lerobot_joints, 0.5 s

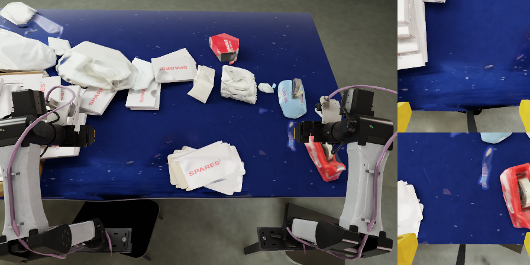R joints -12 77 98 -84 -6 -11, 274 -382 318, 46 0 -89, 0 -100 0, 94. L joints 12 77 97 -84 7 11, 270 377 313, 45 -3 -89, -2 -100 3, 94. Camera -93 4 977, 49 -2 -87, -1 -100 2
{"right_j1.pos": -12.3, "right_j2.pos": 77.0, "right_j3.pos": 97.7, "right_j4.pos": -83.6, "right_j5.pos": -6.0, "right_j6.pos": -11.0, "right_grip.pos": 100, "left_j1.pos": 11.8, "left_j2.pos": 76.8, "left_j3.pos": 96.7, "left_j4.pos": -84.2, "left_j5.pos": 7.1, "left_j6.pos": 10.9, "left_grip.pos": 100}

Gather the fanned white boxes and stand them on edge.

{"right_j1.pos": -8.0, "right_j2.pos": 77.5, "right_j3.pos": 93.1, "right_j4.pos": -80.2, "right_j5.pos": -11.8, "right_j6.pos": -15.6, "right_grip.pos": 100, "left_j1.pos": -4.0, "left_j2.pos": 61.5, "left_j3.pos": 77.4, "left_j4.pos": -71.7, "left_j5.pos": -3.3, "left_j6.pos": 8.3, "left_grip.pos": 94}
